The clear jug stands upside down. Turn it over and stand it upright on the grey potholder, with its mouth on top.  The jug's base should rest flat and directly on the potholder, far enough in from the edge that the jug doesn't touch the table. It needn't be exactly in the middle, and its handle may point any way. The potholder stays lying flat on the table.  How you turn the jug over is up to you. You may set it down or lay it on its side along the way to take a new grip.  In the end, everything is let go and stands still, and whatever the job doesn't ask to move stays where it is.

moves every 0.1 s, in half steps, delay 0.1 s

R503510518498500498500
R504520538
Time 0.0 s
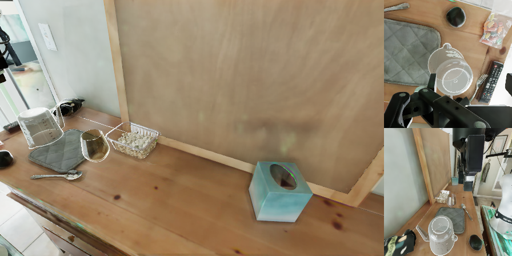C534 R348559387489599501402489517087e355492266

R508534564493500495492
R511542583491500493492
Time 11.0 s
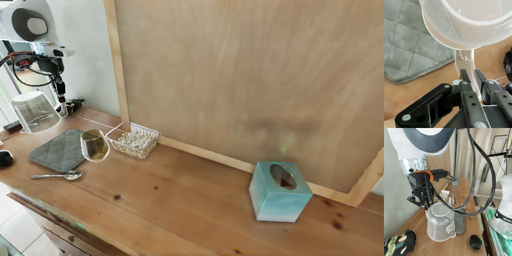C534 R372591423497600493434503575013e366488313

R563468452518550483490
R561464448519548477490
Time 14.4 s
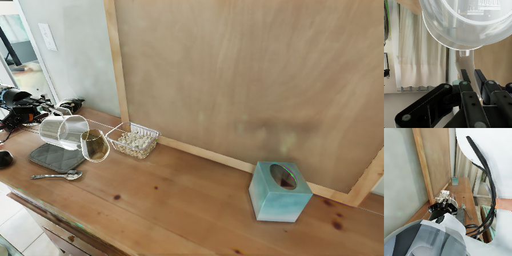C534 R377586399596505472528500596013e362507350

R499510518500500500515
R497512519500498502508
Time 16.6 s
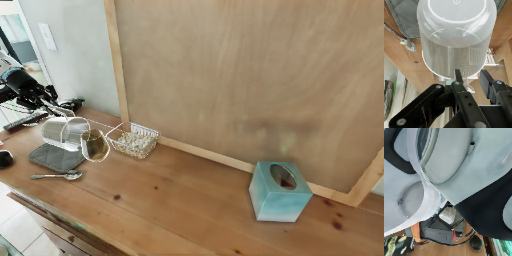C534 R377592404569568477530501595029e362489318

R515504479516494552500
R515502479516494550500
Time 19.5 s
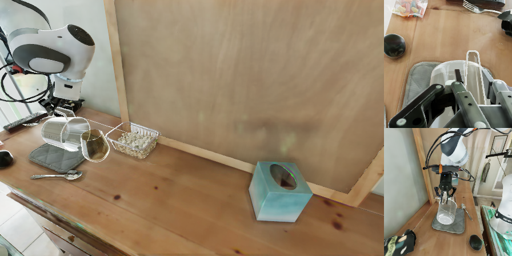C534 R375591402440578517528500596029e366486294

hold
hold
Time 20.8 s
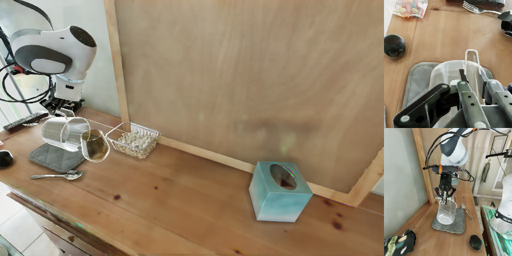C534 R376591402440578517528501596017e367486295

R498500500500500500482
R498500500500500500482
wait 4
R496486501499498494490
R492474501496496488490
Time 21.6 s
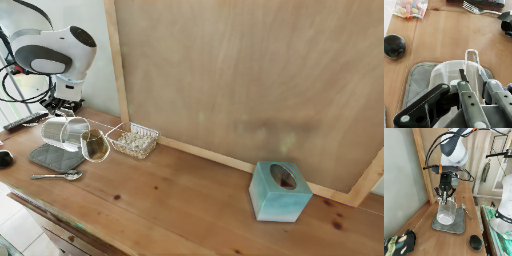C534 R376591402440578517527501596017e367486295

R482468501494490475490
R477466495490488459490
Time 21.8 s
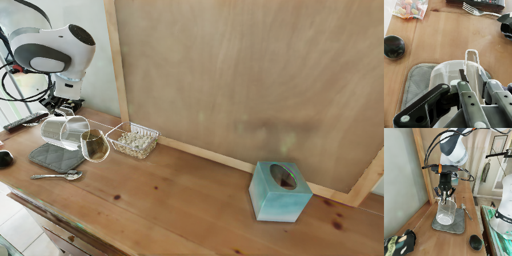C534 R374590403441579515525500597017e366486295

R472474490486486449490
R472480488487486443490
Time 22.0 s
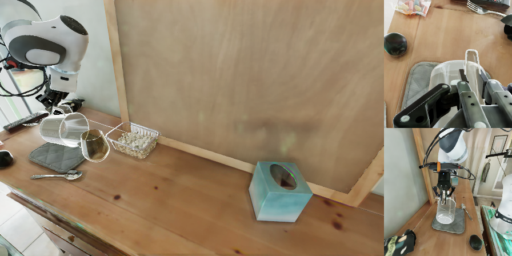C534 R371588403448585509520501598017e364486293

R476492487491486441490
R482502487495486440490
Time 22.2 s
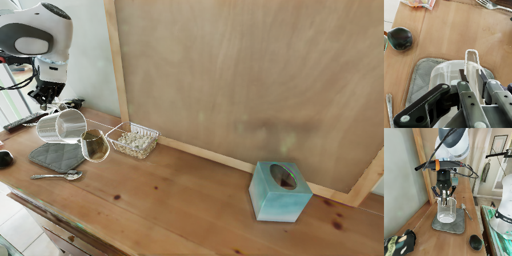C534 R368587402460591504515502599017e361486291

R486508486497488442490
R487514484499488441490
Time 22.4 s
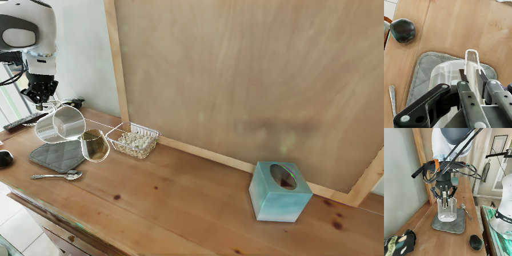C534 R366588401472596500510503599017e359486290

R489520479501486441490
R490522477503486441490
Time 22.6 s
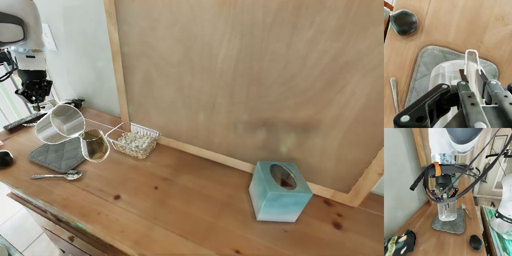C534 R364589400484599497506504600017e357486289

R494524475507484440490
R496526474509484440490
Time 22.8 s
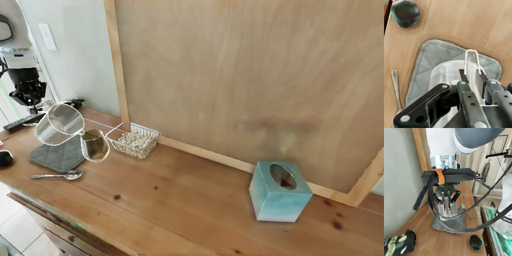C534 R362592399498600496502504600017e355487288

R498528474511484440490
R500528476511484442490
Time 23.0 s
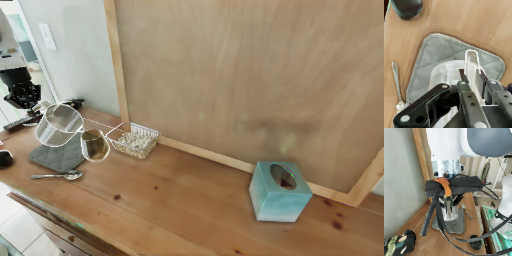C534 R360594397512599496498505600017e353487286

R503530477513482441490
R505532479516480443490
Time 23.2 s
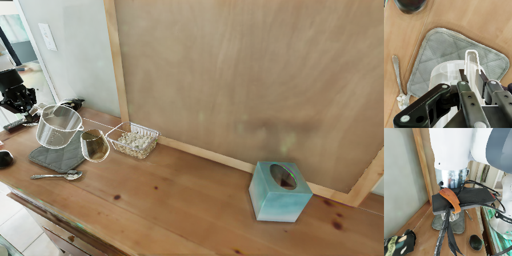C534 R359597395525597497494505600017e350488286

R509534480518480443490
R514536484518480445490
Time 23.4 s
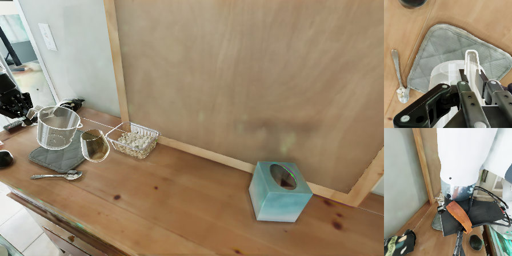C534 R358601392538593500489505599017e348488285

R516538487520480444490
R517542491520478444490e453512499
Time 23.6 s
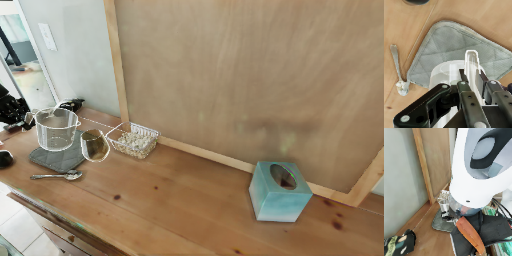C534 R358604390550586504486504599017e346489285

R516542498519480455490e461510508
R512540502517482463490
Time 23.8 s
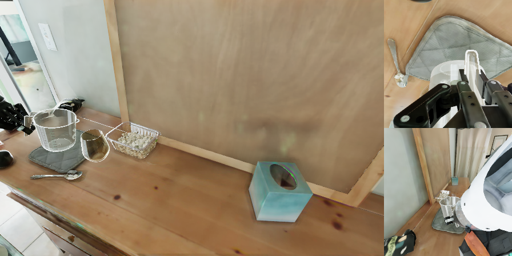C534 R359607389561579509482503598017e343489286

R511530508513486478490
R506524513510490488490
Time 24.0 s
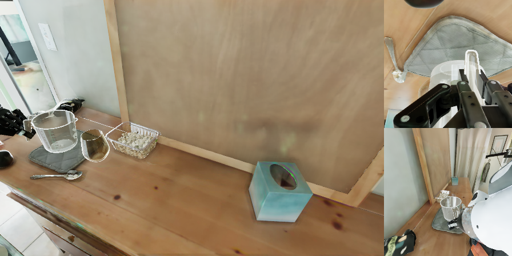C534 R360610388567574512479503598017e342490287

R504518516508492497490
R502516516508494499490
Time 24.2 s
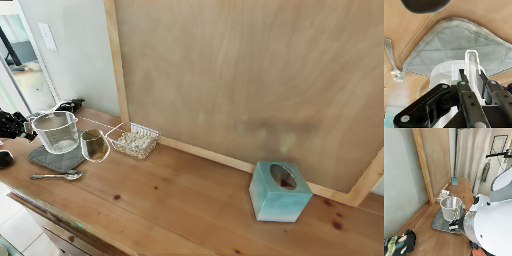C534 R360612388567573513479503598017e341490289

R500516514506494499490
R500516512506494499490
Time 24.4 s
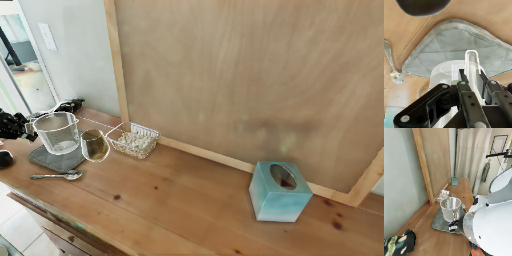C534 R361613388567573513479502598017e342489290

R498512512506494499490
R498510514508492499490
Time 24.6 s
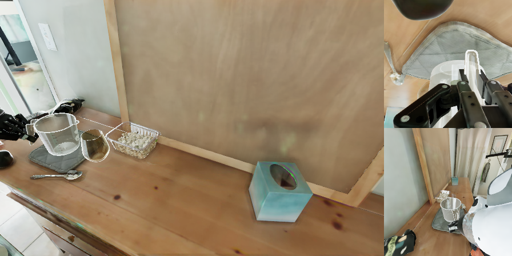C534 R361614388567573512479503598017e342489291

R498506514508492499522
R496504515508492499522
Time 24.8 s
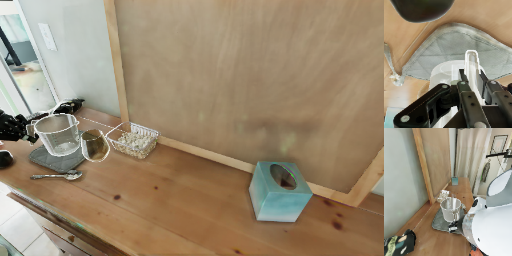C534 R361614388568573512479503598017e342489291

R498504512506492499522
R498504512506492499514
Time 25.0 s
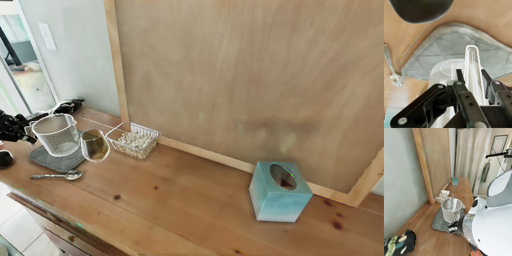C534 R361614388568573513479502598035e342489291

R498504512506494499500
R498504512506494499500
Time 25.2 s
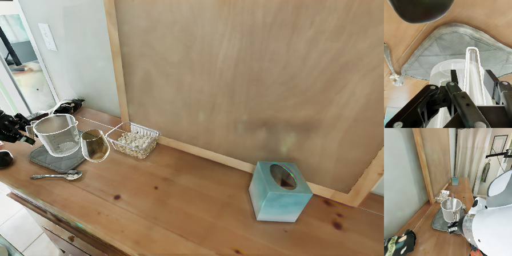C534 R361614388568573513479502598039e342489292

R498504512506494499500
R498502512506492499500
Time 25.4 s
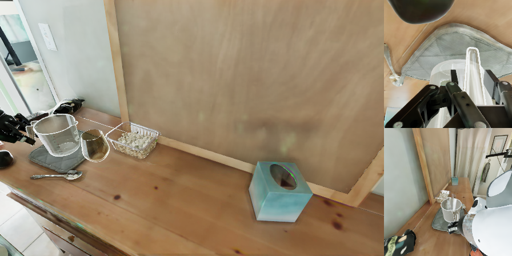C534 R361614388568573512479502598039e342489292

R498502514506492499500
R498502510506494499500
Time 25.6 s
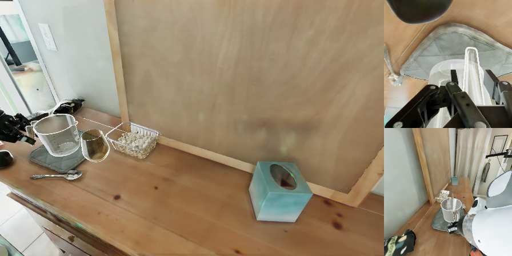C534 R361614389568572514478502598039e342489292

R499502508506496499500
R499504506504496499500
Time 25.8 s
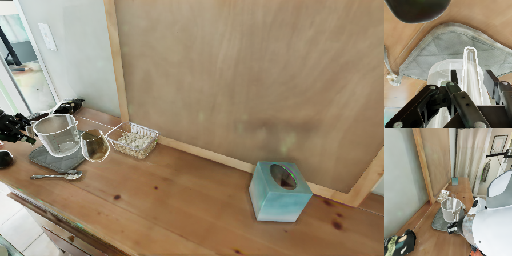C534 R361614389568572514478502598039e342489292

R486488502504496499522
R472474500504496499522
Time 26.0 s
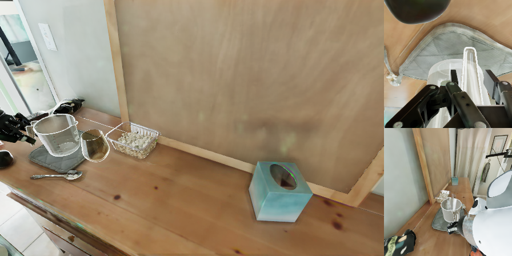C534 R361614389568572514478501598041e342489292

R453448495504496499540
R440424489504496499536
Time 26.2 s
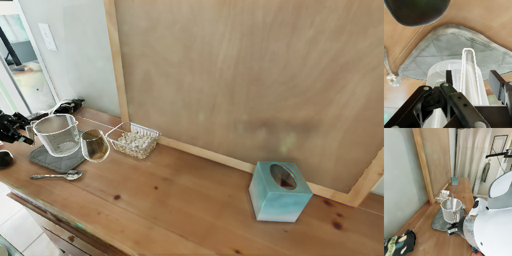C534 R358613389567573515478501598060e342489290

R439404487502496498527
R446396488502496498517
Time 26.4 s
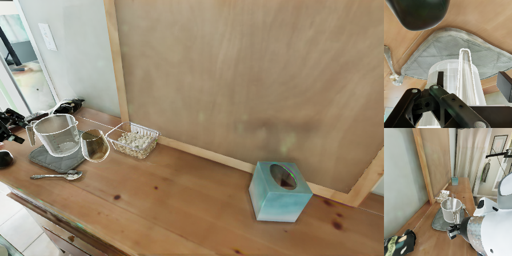C534 R353608388567573515478500598079e341490286

R466420491502496498508
R485448492
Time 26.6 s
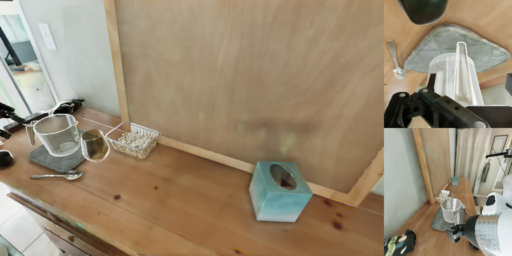C534 R349602388567572516477500597087e341491282

R497472492
R503484493
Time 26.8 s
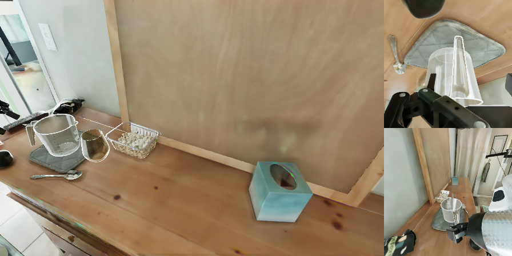C534 R348599388568571517477499597087e340491279

R501488494
R501490494
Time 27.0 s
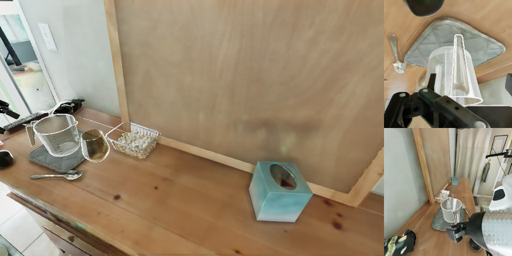C534 R349599388568572517477499597087e340491279

R499490492
R499490492
R499490492
R499490492
R499490492
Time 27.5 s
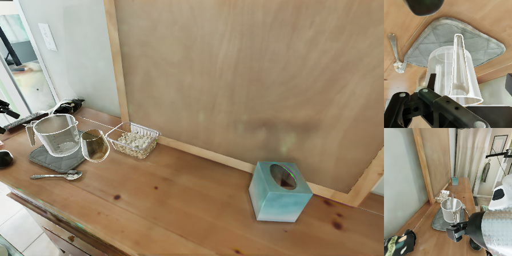C534 R349599388568572516477499597087e340491279

R499490494
R501492496
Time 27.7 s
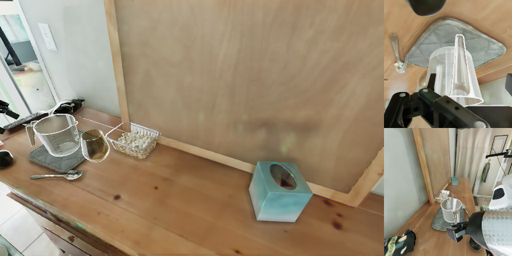C534 R348599387567572516477500597087e340492278

R502494498
R504498497
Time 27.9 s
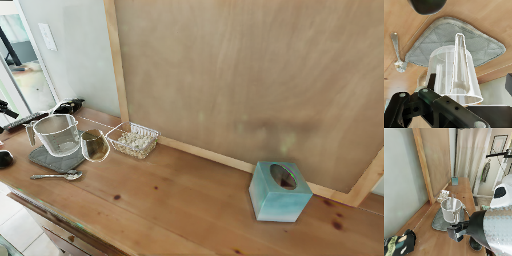C534 R348598387567572517476500597087e340492278

R504500497
R504500497
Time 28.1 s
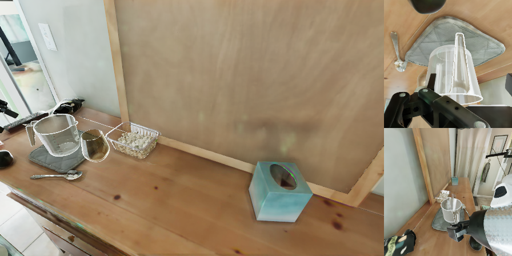C534 R348598387567572517476500597087e340492277

R504500497
hold
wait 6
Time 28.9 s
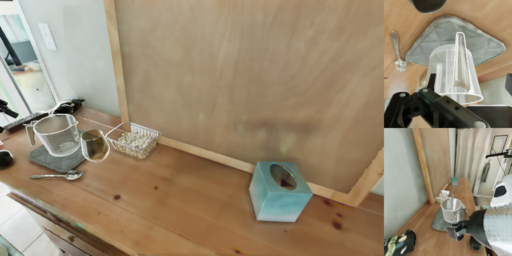C534 R349598387567572516476500597087e340492277

hold
hold
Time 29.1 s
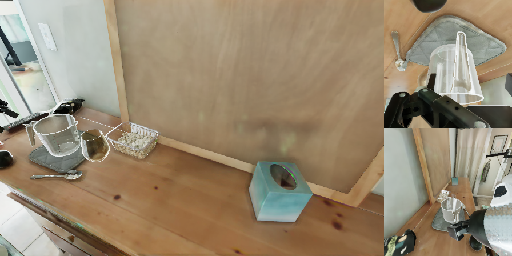C534 R349598387568572516476500597087e340492277

hold
hold
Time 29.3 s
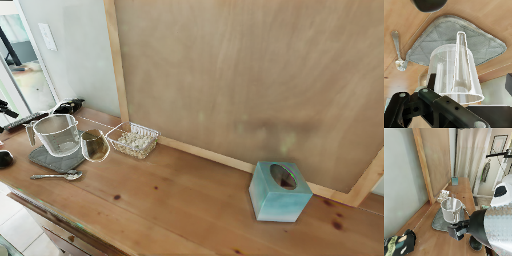C534 R349598387568572516476500597087e340492277

hold
hold
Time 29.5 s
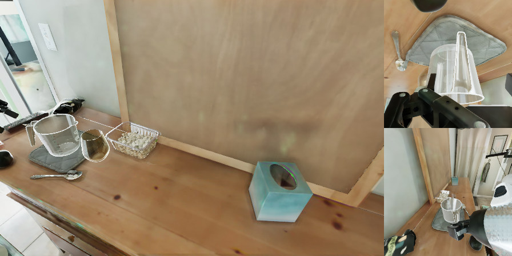C534 R349598387568572516476500597087e340492277

hold
hold
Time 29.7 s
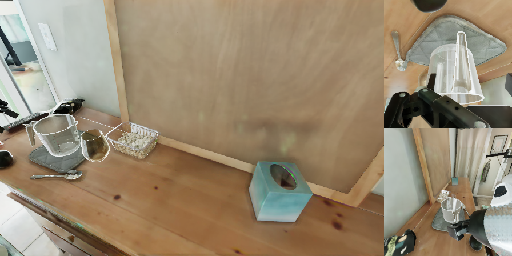C534 R349598387568572516476500597087e340492277

hold
hold
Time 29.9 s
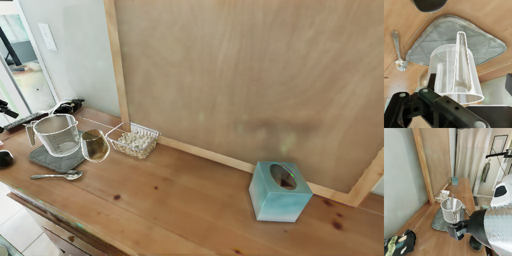C534 R349598387568572516476500597087e340492277

hold
hold
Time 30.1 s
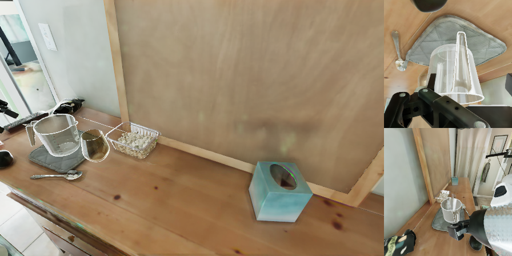C534 R349598387568572516476500597087e340492277

done
